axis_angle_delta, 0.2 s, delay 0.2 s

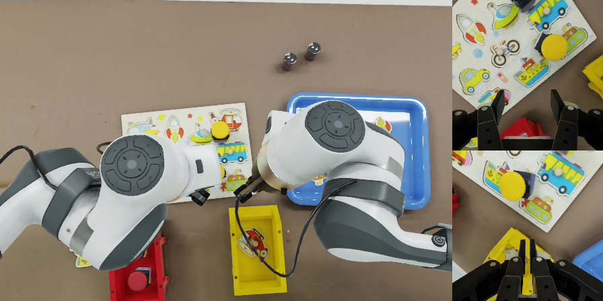R 453 -65 115, -17 25 -95, 58 -76 -30, 8. L 464 75 126, 0 -4 -100, -58 -82 3, 59. Camera 423 -11 867, 14 0 -99, 0 -100 1

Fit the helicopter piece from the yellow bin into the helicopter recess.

right position: -2.0 -0.6 0.5; rotation: -0.17 -0.11 0.98 18.9; gripper: 1.4
left position: 6.0 -3.5 -0.1; rotation: 0.93 0.08 0.37 2.7; gripper: 5.9
